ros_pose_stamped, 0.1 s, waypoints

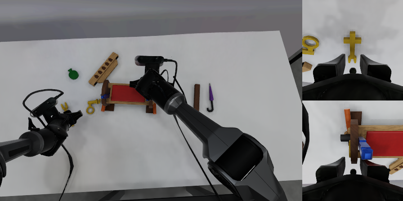R 451 6 112, 35 -4 -93, 9 100 -1, 31. L 359 339 49, 48 24 -85, -45 89 -1, 28. Camera 177 18 774, 31 -1 -95, -3 -100 0
right_pose: {position: {x: 0.4514, y: 0.0064, z: 0.1117}, orientation: {x: 0.043, y: 0.982, z: -0.015, w: 0.181}}
right_gripper: {position: 0.0308}
left_pose: {position: {x: 0.3594, y: 0.3389, z: 0.0485}, orientation: {x: -0.226, y: 0.934, z: 0.060, w: 0.271}}
left_gripper: {position: 0.0280}

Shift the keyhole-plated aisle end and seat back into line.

right_pose: {position: {x: 0.4591, y: 0.0098, z: 0.1058}, orientation: {x: 0.044, y: 0.982, z: -0.005, w: 0.186}}
right_gripper: {position: 0.0311}
left_pose: {position: {x: 0.3600, y: 0.3393, z: 0.0493}, orientation: {x: -0.225, y: 0.934, z: 0.061, w: 0.271}}
left_gripper: {position: 0.0283}
